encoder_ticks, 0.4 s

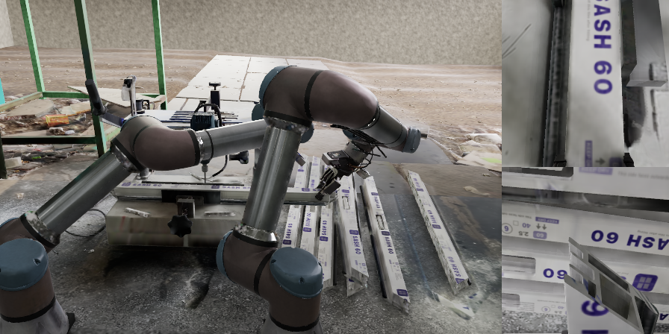R joints 52 -68 94 -91 -64 -134, 554 -429 149, 0 58 -81, -100 0 0, 41. L joints 32 -34 32 -72 -80 31, 555 -253 157, 0 31 -95, 100 0 0, 41. Camera -765 -224 772, 93 2 -37, 3 -100 1
2635,1273,3113,1008,1325,526,41,2411,1658,2413,1227,1133,2398,41

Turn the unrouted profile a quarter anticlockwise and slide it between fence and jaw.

2641,1267,3120,1002,1329,533,1,2410,1669,2390,1262,1146,2394,1
